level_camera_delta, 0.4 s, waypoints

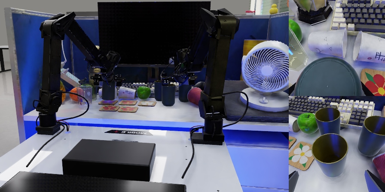R 143 235 1246, -20 46 86, 98 1 22, 87. L -185 264 1345, -7 57 82, 100 6 4, 67. Camera 362, 0 23 97, 100 0 0

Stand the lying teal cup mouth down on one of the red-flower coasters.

R494499508515498502501 L495509509503492493488
